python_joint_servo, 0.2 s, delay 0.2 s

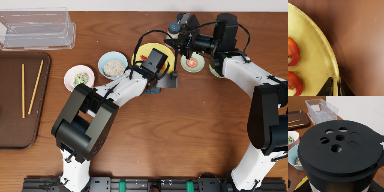R joints 9 116 74 17 -56 -20, 492 -50 187, 40 88 -24, 91 -42 0, 37. L joints -33 120 76 -22 -1 58, 398 -3 24, 37 -22 -90, -93 -2 -38, 6. Camera 61 35 790, 34 0 -94, 1 -100 0
right.servo_j([0.153, 2.024, 1.300, 0.295, -0.979, -0.354])
right.gripper.move(0.037)
left.servo_j([-0.585, 2.086, 1.321, -0.379, -0.009, 1.010])
left.gripper.move(0.006)

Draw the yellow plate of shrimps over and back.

right.servo_j([0.250, 2.035, 1.155, 0.477, -0.901, -0.295])
right.gripper.move(0.000)
left.servo_j([-0.698, 1.894, 1.060, -0.294, -0.058, 0.915])
left.gripper.move(0.003)
